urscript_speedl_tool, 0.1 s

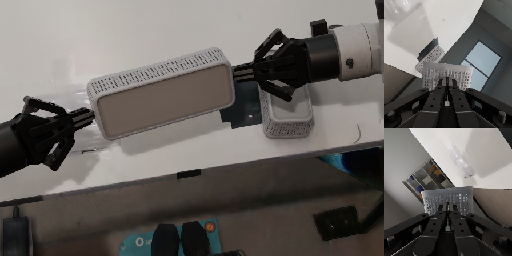R 86 704 480, -98 20 -8, 21 77 -61, 1. L -177 701 392, 81 22 55, -19 -77 60, 1. Camera 863, 0 88 47, 100 0 0

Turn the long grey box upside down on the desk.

speedl(in_tool([0.017, -0.008, 0.011, -0.33, 0.18, 0.57]), a=5) # right
rq_move(254) # right
speedl(in_tool([0.006, -0.009, 0.002, 0.21, 0.29, -0.63]), a=5) # left
rq_move(254) # left
